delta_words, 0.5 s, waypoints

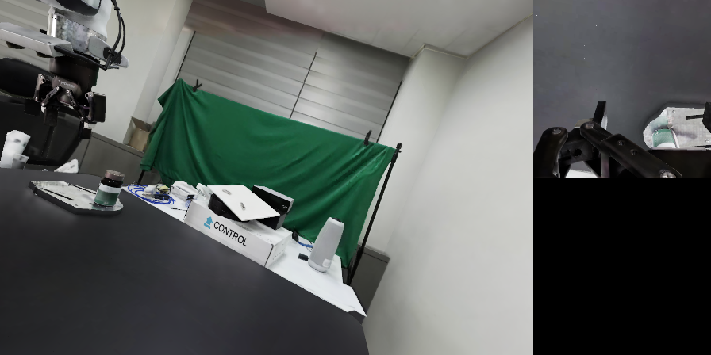R -437 91 477, 6 99 16, -99 4 14, 84. Camera 349, 2 4 100, 93 -37 0

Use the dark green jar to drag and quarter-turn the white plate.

R left 33 down 71 away 202 tipaway 17 ccw 13 tipleft 2
